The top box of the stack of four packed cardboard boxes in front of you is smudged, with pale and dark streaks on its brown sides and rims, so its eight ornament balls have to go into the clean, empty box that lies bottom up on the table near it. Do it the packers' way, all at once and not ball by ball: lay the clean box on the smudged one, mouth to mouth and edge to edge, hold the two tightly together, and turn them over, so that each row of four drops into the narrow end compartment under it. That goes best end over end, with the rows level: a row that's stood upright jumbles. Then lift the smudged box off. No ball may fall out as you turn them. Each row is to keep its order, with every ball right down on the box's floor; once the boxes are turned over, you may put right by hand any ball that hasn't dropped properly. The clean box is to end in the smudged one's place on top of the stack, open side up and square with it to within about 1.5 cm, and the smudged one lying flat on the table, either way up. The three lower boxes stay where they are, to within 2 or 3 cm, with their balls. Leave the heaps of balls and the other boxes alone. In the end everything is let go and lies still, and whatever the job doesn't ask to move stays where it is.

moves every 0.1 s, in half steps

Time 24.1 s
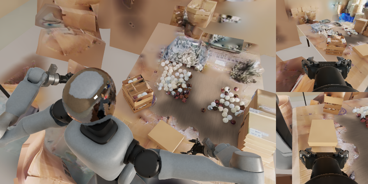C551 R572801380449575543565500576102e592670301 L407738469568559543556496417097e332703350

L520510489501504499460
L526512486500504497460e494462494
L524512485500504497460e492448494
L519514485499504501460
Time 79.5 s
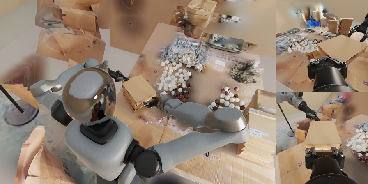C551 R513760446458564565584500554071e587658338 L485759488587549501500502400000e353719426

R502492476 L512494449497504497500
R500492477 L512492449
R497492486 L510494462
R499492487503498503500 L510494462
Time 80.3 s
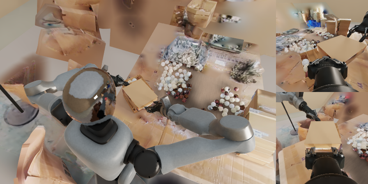C551 R515760435456564563582500557071e589657328 L486760476588548502501501400000e348714422

R500494475 L511494451
R500494475503496500500 L511494451
R502494476 L511492451497504497500
R499494487 L510492462e493500490
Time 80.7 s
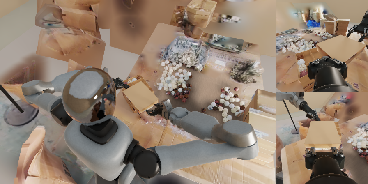C551 R516760430455564563581500558071e590657323 L487760471588548502501501400000e345711421

R497494486 L510492462e493502490
R500494480501498501500 L509494455
R500494475 L509494449497502497500
R502494476501496501500 L509494449
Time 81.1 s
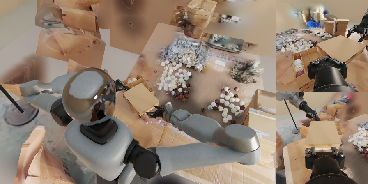C551 R517760426455564562581500559071e590657319 L487760466588548502502500400000e344710419

R502494473 L509494449
R502494476 L511492451
R500496475501496501500 L511492451
R502496473 L509492449497502497500
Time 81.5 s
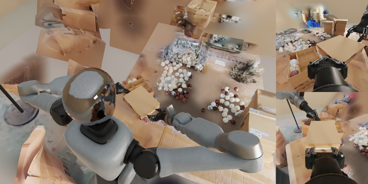C551 R518760420453564561579500561071e590658312 L488760460588547503503500400000e342707417

R502496473 L511492451e492502486
R500496475501498501500 L509494452e493506484
R500496475 L509494452
R500494475500496500500 L509492452
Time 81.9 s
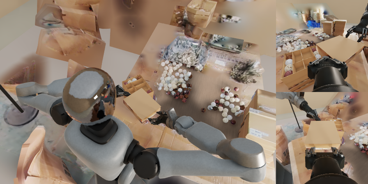C551 R519761415452564560578500562071e590659305 L488760453588547503503500400000e341707415

R502494473 L508492451
R502494476 L509492452497502497500
R500496475501498501500 L509494452
R500496475 L509494452
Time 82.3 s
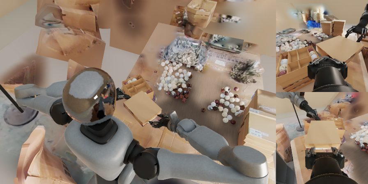C551 R521761409452565559577500564071e589660298 L489760447588547503504499400000e339708412

R499496484 L508492465
R497498486501498501500 L508494465
R500498480 L508498459497502497500
R500500475501496501500 L508500453
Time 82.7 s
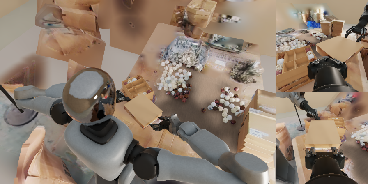C551 R522761405451565558576500565071e588662293 L489761443588547503504498400000e339709410

R500500475 L508498453
R500500475 L508496453
R499500476501498501500 L506498455499502496500
R499500482e493508476 L508496462
